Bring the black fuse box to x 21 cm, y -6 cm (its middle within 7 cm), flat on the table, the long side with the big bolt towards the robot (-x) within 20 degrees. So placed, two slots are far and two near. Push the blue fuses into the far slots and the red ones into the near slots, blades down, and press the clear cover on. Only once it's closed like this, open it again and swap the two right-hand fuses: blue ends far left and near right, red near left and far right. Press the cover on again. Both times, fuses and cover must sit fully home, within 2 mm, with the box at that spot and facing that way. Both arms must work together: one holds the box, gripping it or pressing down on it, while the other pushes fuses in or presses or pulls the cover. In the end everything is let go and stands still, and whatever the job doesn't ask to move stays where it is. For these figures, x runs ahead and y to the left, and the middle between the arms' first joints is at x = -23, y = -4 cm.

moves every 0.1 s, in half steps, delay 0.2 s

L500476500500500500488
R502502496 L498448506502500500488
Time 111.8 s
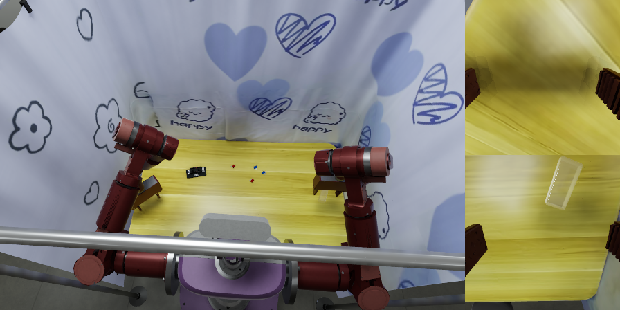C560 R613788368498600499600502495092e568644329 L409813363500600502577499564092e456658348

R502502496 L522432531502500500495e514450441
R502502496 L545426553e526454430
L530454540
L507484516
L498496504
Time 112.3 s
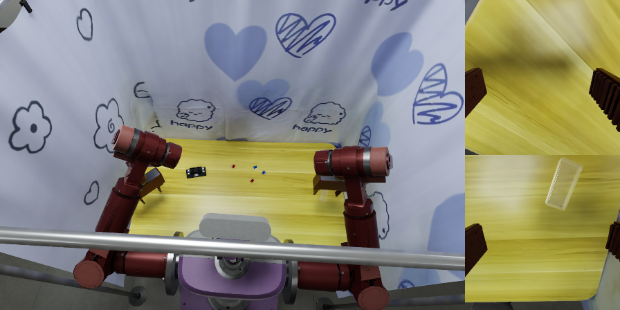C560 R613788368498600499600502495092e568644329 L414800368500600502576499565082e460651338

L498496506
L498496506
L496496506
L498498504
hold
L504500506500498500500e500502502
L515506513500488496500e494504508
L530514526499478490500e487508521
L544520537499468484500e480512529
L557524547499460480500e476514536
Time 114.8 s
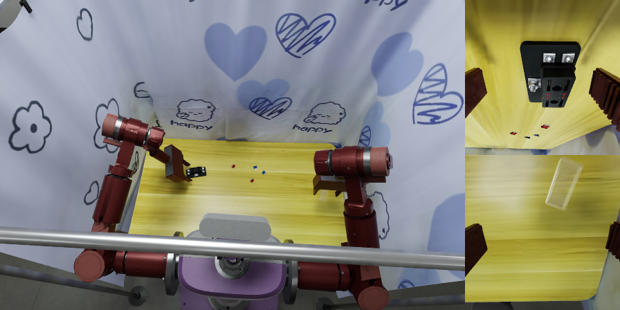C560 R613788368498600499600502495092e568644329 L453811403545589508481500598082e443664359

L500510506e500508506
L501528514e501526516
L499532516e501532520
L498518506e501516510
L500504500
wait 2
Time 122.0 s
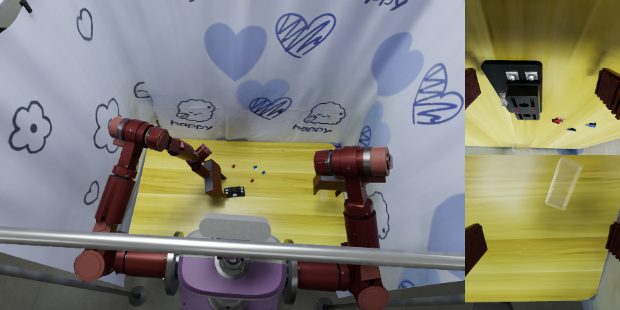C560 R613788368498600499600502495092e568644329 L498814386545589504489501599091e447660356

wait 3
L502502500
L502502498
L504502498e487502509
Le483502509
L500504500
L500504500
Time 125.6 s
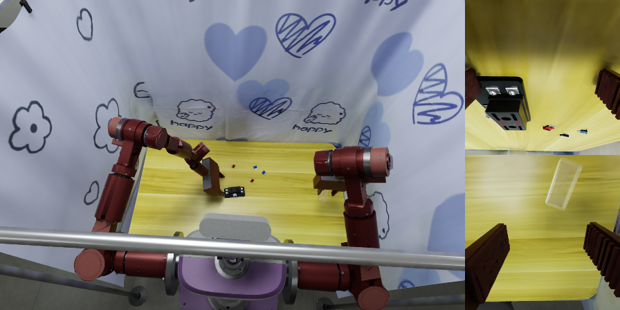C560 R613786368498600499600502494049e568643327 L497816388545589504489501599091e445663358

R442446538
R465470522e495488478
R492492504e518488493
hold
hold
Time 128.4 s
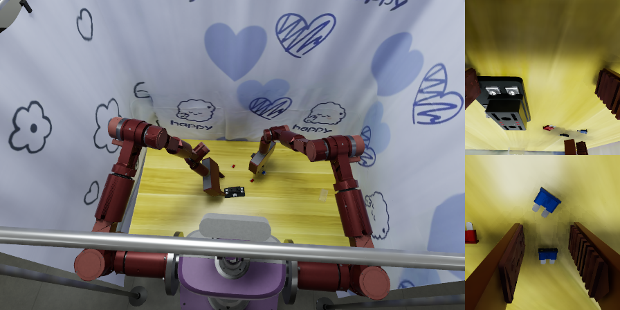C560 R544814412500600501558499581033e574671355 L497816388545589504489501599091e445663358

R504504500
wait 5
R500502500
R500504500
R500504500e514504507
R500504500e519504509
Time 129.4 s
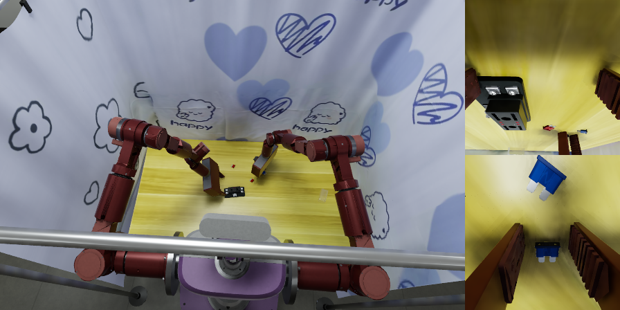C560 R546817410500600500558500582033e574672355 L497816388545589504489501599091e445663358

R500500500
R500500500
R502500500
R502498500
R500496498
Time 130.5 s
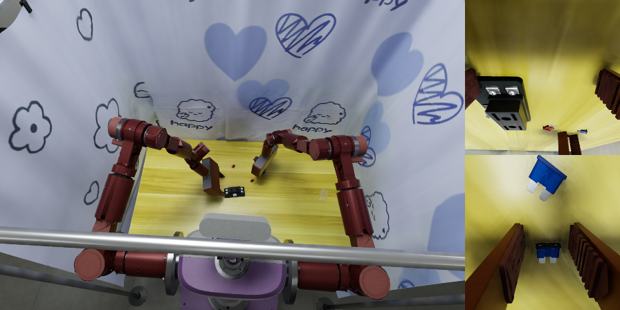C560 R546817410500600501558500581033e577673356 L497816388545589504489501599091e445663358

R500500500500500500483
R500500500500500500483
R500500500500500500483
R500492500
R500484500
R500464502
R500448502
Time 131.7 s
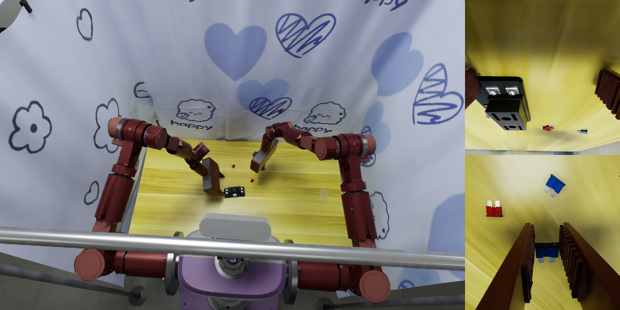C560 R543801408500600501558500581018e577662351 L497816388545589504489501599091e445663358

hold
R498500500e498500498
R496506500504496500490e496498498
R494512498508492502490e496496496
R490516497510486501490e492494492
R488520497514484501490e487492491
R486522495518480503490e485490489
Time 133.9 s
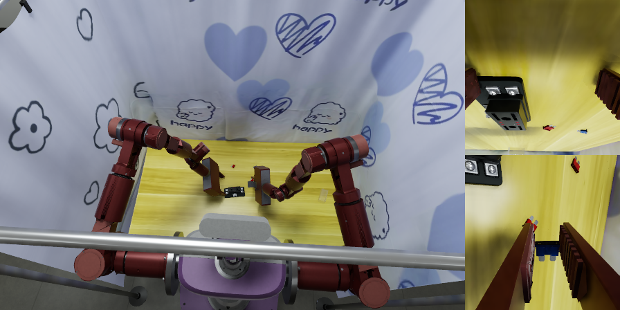C560 R533801390475577559491437577017e563652337 L497816388545589504489501599091e445663358

R501476478514490499490e489496491
R501482482510492499490e492498492
R501490490506496498490e496498496
R500496498e498500498
hold
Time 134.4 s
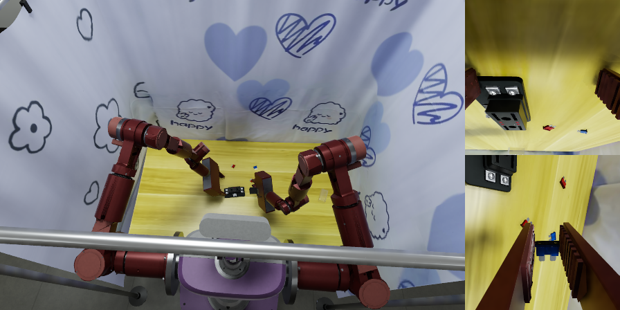C560 R533795384470569566483428568017e561651334 L497816388545589504489501599091e445663358

hold
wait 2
R490502501500500504490e502506508
R466506502501504516490e505522524
R436510506500510530490e505542542
R412514505499516544490e507562558
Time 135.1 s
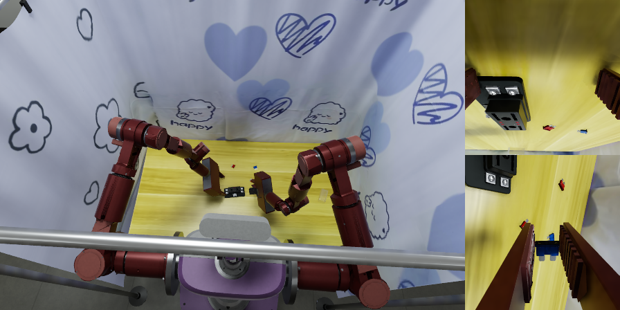C560 R531795384469568567484427567017e561653336 L497816388545589504489501599091e445663358

R400514506497522556490e508584568
R398512504494528564490e508602572
R404508506494536568490e510618570
R422508505492542571490e510634566
R448510505492546571490e509640552
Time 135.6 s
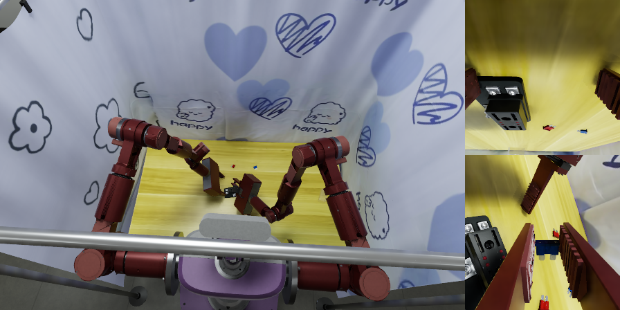C560 R507797387454549574534433566018e563673351 L497816388545589504489501599091e445663358

R472514504492550567490e508646540
R496520498492552561490e508642526
R516524493493552553490e507636514
R529526488495548542490e506622504
R533526484496540532490e504600496
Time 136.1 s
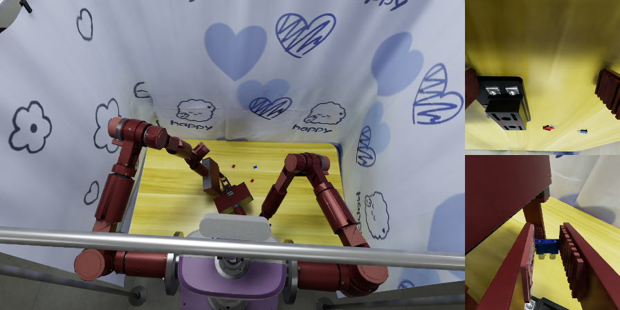C560 R498799388468528591589477539018e565708362 L497816388545589504489501599091e445663358

R529522484499530522490e502574492
R517516489499518512490e500544494
R506508496498506504490e502516498
hold
hold
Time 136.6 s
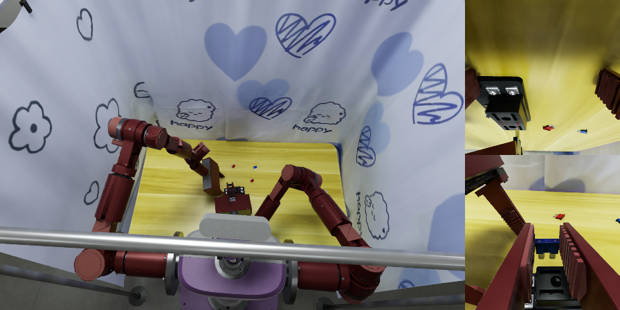C560 R505804386488525596599499512018e566729362 L497816388545589504489501599091e445663358

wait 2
R502500498
R502502498
R502504498e524538503
R502504496500502500490e532548502
R504506498
R504506498
R502504496e518530499
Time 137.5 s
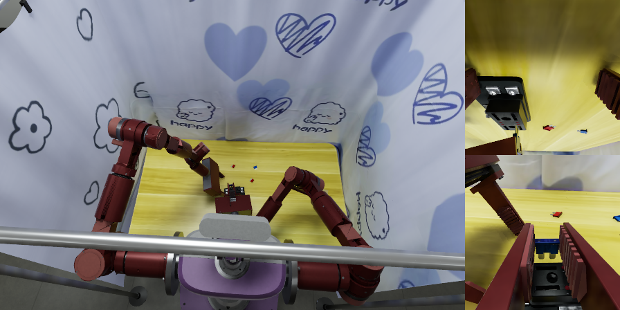C560 R506805385489525596599500511018e570735362 L497816388545589504489501599091e445663358

R502504496500502500490e524538497
R504506498
R504504498
R504504498
Re514524497
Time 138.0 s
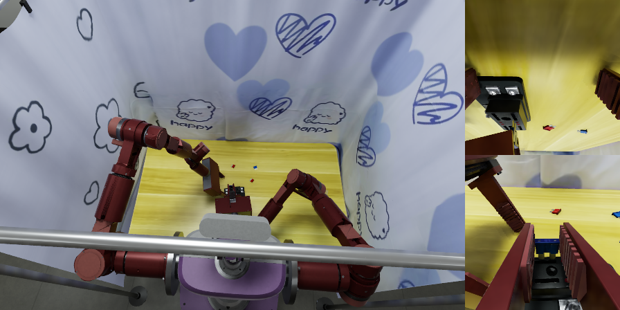C560 R506806385490525596599500510018e573740362 L497816388545589504489501599091e445663358

Re514522497
hold
hold
hold
R498500500
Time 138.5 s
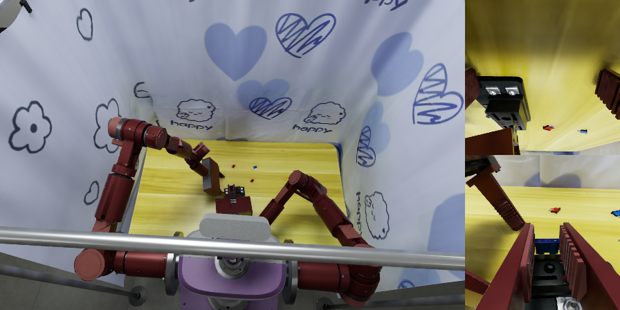C560 R506806384490525596599500510018e575743361 L497816388545589504489501599091e445663358

R496500498
R498502498
R500504500e516528495
R500506500e520534493
R502508500
R500504500
hold
Re506512498
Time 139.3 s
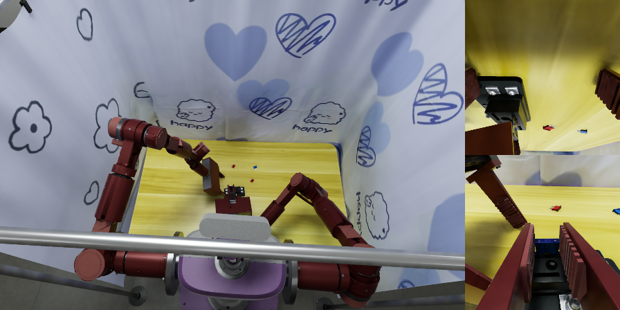C560 R506807384490525596599500510018e578747361 L497816388545589504489501599091e445663358

Re506512498
hold
hold
hold
R500502500
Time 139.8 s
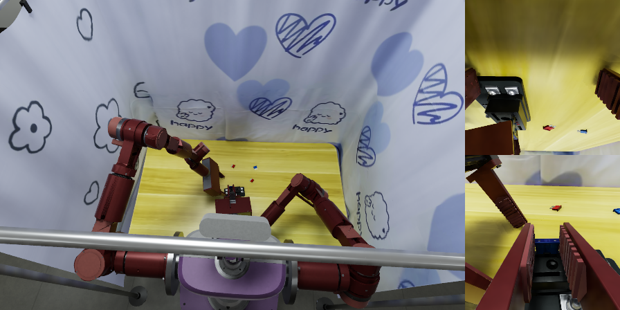C560 R506807384490525596599500510018e578749360 L497816388545589504489501599091e445663358

hold
R500502500
R498504500e512522493
R500506500e513526491
R502508500
hold
R500502500
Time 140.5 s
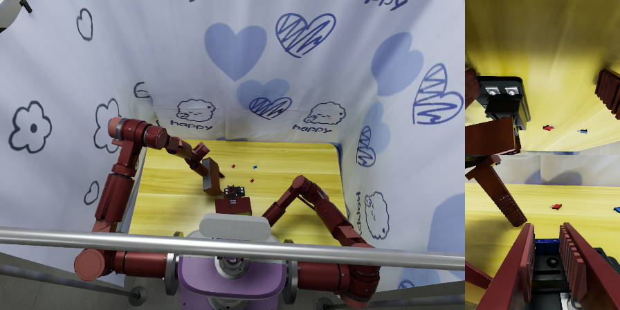C560 R506808384490525596599500510018e580752359 L497816388545589504489501599091e445663358

R500504500e508518494
R500506500e511522491
R502508498
R500506500
R500506500
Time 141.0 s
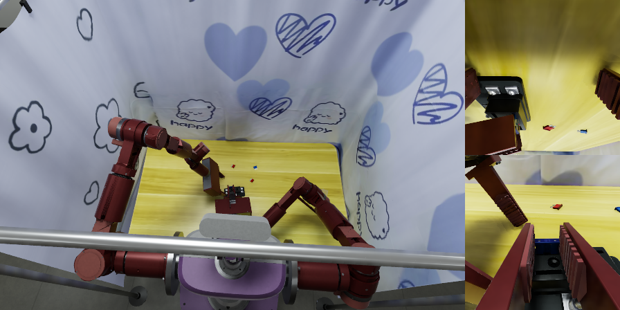C560 R506808384490524596599500510018e582754359 L497816388545589504489501599091e445663358

R500506500
R498504500e510520491
Re510520491
R500504498
hold
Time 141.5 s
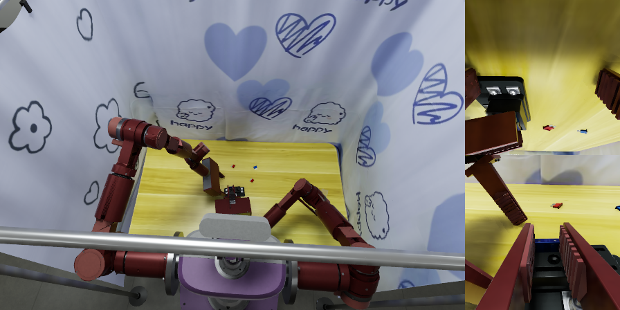C560 R506809384490524597599500510018e582756358 L497816388545589504489501599091e445663358

hold
hold
R500500500
R500498500
R500500500500502500514
R500502502500502500510
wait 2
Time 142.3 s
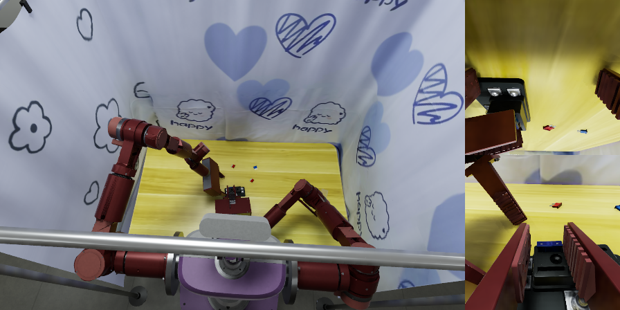C560 R506809384491524597600500509027e583757358 L497816388545589504489501599091e445663358

hold
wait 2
R500486500
R500474500
R528452498500500500504
R556434497e555472523
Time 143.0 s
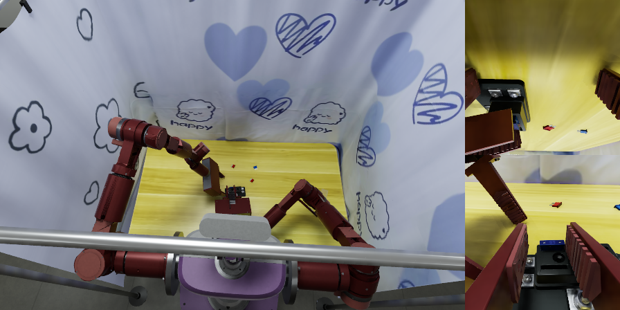C560 R506808384491525596600500510028e584756358 L497816388545589504489501599091e445663358

R538460502e539486512
R512488503
hold
hold
hold
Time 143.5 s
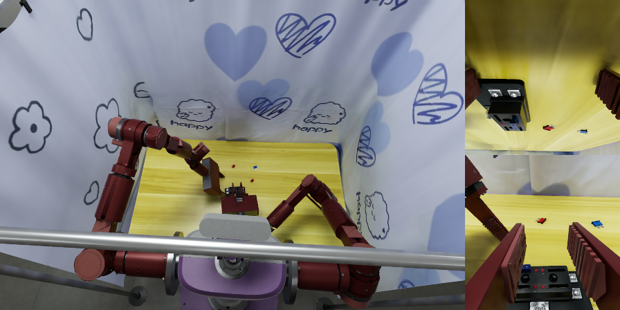C560 R513799384491525596600500509031e590752361 L497816388545589504489501599091e445663358

R498498502502500502500e500498500
R494496504500498504500e500490504
R488492507500494508500e503480510
R481486511501492514500e501468514
R477482515499490518500e501456516
R473478518499490520500e501446518
R471474518497488522500e499438520
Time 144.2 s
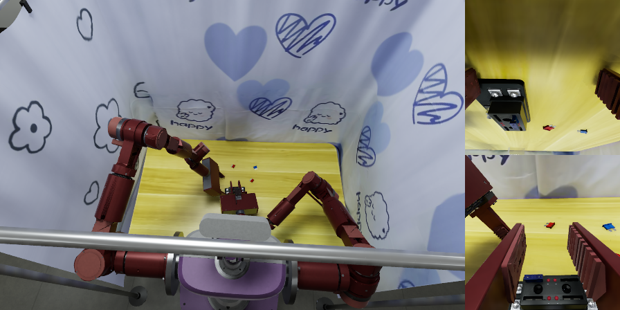C560 R510797386485524596599508514031e590747363 L497816388545589504489501599091e445663358

R471474518495486522500e501428520
R471472518493484524500e501418518
R473472516491484525500e501412516
R477472515489486525500e499406510
R481474513485486523500e498402506
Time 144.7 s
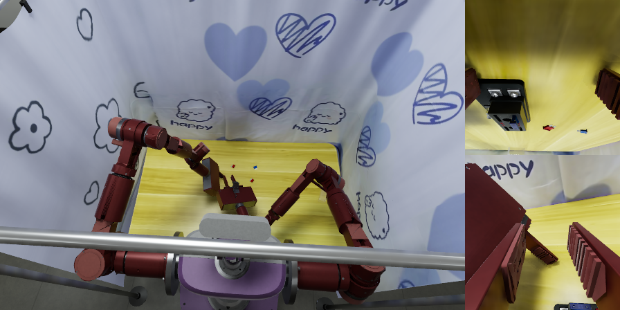C560 R502791389467523591592531525031e590728367 L497816388545589504489501599091e445663358

R485474511483488521500e498396500
R493476510481490521500e498396494
R499478510479492519500e497390488
R506480508477494517500e497392480
R517482509475498516500e498390474
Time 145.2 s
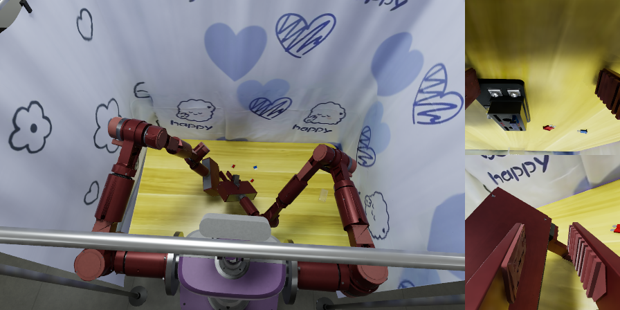C560 R497785392451529582579555527031e590702368 L497816388545589504489501599091e445663358

R525482511475502512500e496392468
R533484510475504512500e496396460
R541484510475508512500e495400454
R547482509474512508500e497404450
R549482509474516508500e497412448
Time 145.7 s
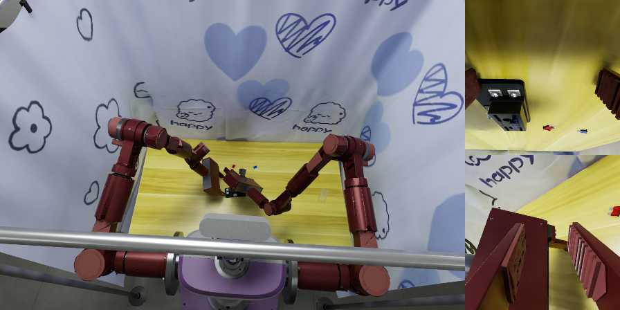C560 R503782393447542574570571510031e589674360 L497816388545589504489501599091e445663358

R555480509476518507500e497416444
R559480508478518507500e497422442
R558478506480520507500e496430440
R557478507482522505500e497438442
R554478505484522505500e497446446
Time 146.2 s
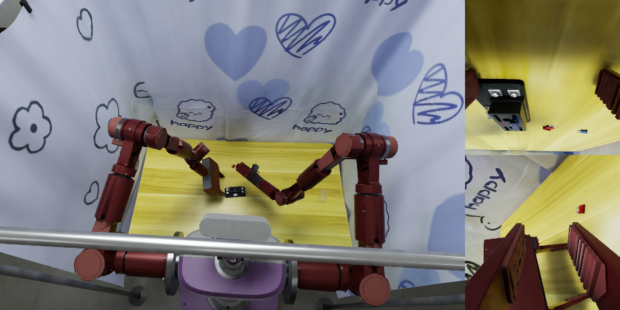C560 R517778395454555570563575482031e588652346 L497816388545589504489501599091e445663358

R550480505486522507500e497454448
R544482503488518505500e497462454
R538484502490516505500e498468460
R530486502492514504500e498476468
R522490501496510502500e499484478
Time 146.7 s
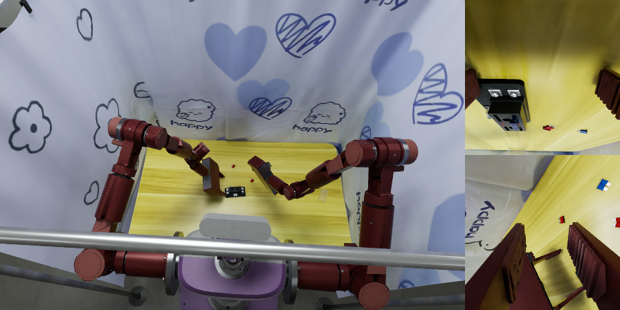C560 R530773395464563569553574460031e588640333 L497816388545589504489501599091e445663358

R512492501e499490486
R504496502e500496494
hold
hold
hold
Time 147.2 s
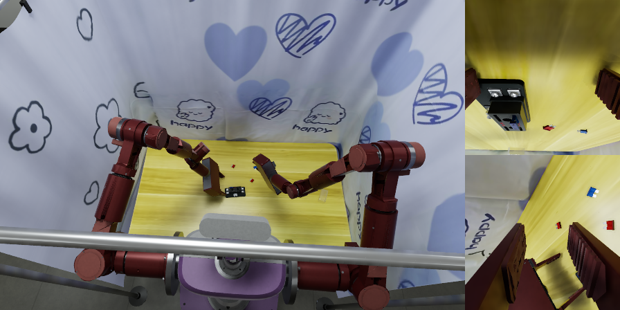C560 R534771395467564569549574455031e587636328 L497816388545589504489501599091e445663358

hold
R500504502498502500500e500500502
R504516506492506502500e496504506
R507530512486512505500e491510511
R509544515480516505500e485514517
R511554517474522508500e483520521
R513560519471528510500e479524523
R513566519467532510500e473528526
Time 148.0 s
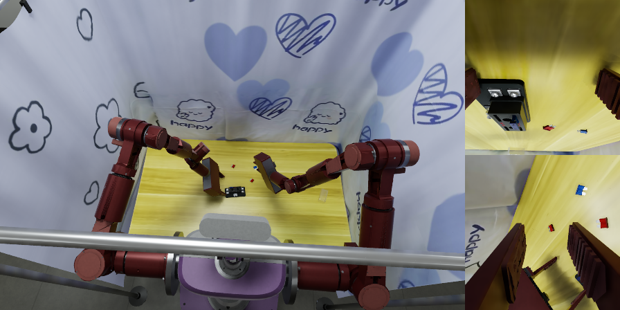C560 R536778398472571564541569441031e585639331 L497816388545589504489501599091e445663358

R513568517464536508500e472532528
R509566511464540508500e472534530
R506566506464544508500e470538530
R502562502464546506500e468540528
R498554498464546506500e470540526
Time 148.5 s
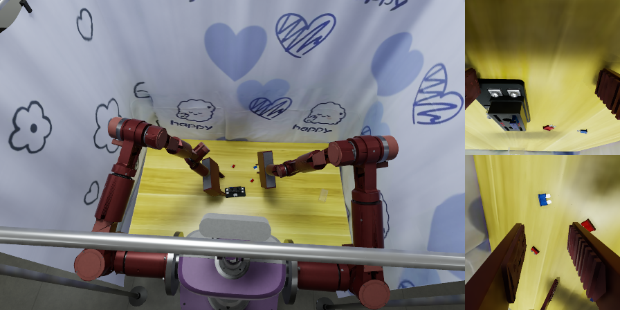C560 R539796402483587546509547412031e578647338 L497816388545589504489501599091e445663358

R494548492466544504500e469542524
R489540487468546502500e469540522
R485534485470542500500e471538520
R483526483474538500500e475536518
R481520481476536497500e477532513
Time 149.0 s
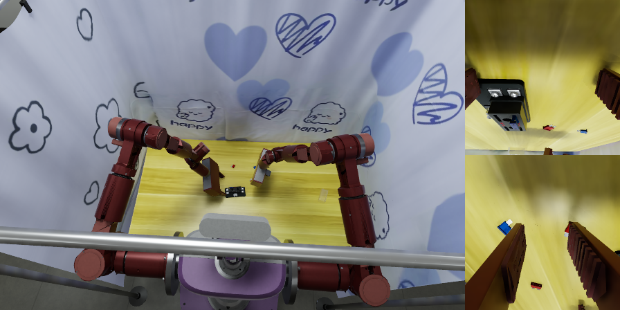C560 R538808401494598520466517408031e570657344 L497816388545589504489501599091e445663358

R481514483480530497500e481528511
R483510485484524497500e485522509
R487506487490518499500e488516505
R494504492494510498500e492508502
Re496504502
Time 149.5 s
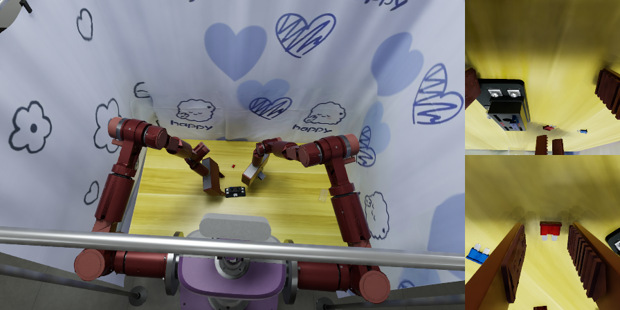C560 R534812397499600503441502420031e565664347 L497816388545589504489501599091e445663358

hold
hold
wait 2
R506508498e502502502
R515522489500498500500e500506504
R517524489e500506504
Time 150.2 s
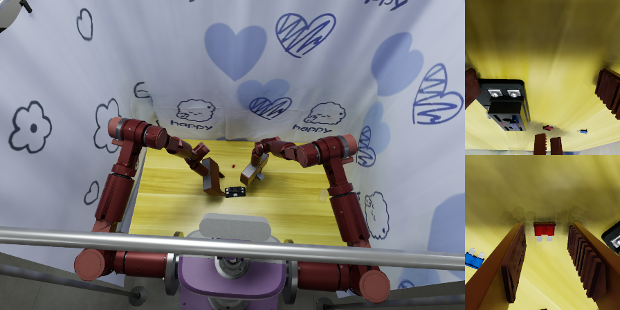C560 R533813396500600501438500421031e564665347 L497816388545589504489501599091e445663358

R510512493e500504502
R502502498
hold
hold
hold
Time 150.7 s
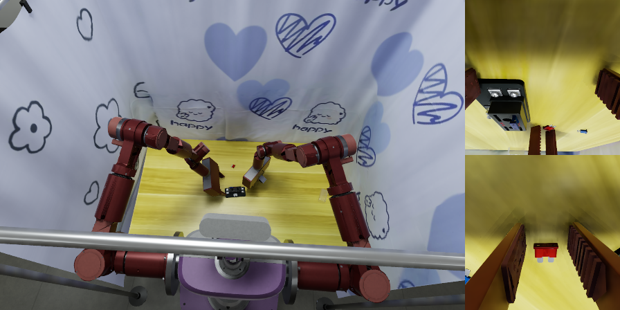C560 R536817394500600500439500421031e565666348 L497816388545589504489501599091e445663358

R500502502
R498504502
hold
R500502502e517502509
R500504502e519504511
R500504500
R500504500
R500500500
